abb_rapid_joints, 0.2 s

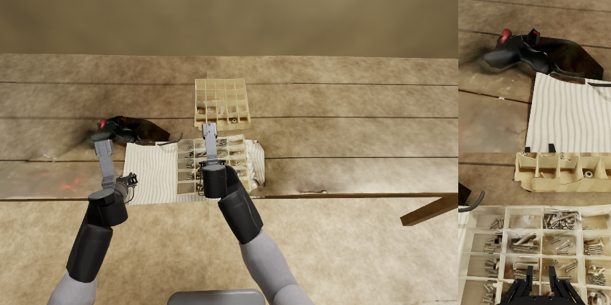R joints 37 -11 -27 -74 57 61 -63, 590 19 60, 62 4 -78, 6 -100 0, 21. L joints -18 29 14 -101 -77 55 59, 541 313 47, 65 16 -74, 24 -97 0, 25. Camera 157 7 858, 51 -5 -86, -3 -100 4
T_ROB_R: MoveAbsJ [37.3,-10.8,-27.3,-74.0,56.5,60.9,-62.7], vmax, fine, tool0;
T_ROB_R: g_MoveTo 21.1;
T_ROB_L: MoveAbsJ [-18.1,29.4,14.2,-101.3,-76.8,54.7,59.5], vmax, fine, tool0;
T_ROB_L: g_MoveTo 25.5;

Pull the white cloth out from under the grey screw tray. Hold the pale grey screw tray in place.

T_ROB_R: MoveAbsJ [42.2,-10.9,-27.3,-66.1,61.2,60.5,-63.5], vmax, fine, tool0;
T_ROB_R: g_MoveTo 19.6;
T_ROB_L: MoveAbsJ [-21.8,31.8,19.0,-95.1,-76.7,51.2,55.6], vmax, fine, tool0;
T_ROB_L: g_MoveTo 25.2;
